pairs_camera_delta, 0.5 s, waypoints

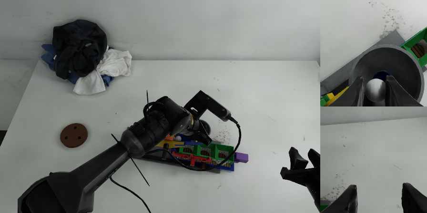R 349 116 544, 11 -50 86, 99 9 -8, 36. L 103 60 646, 38 18 91, 69 60 -41, 18. Camera 774, 0 -57 -82

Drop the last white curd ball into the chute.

R: position x=+1 y=+0 z=+0 rotation rx=+0.0 ry=-0.3 rz=-0.2 grip=+1 | L: position x=+12 y=-8 z=-13 rotation rx=+1.8 ry=+3.0 rz=-1.1 grip=-13
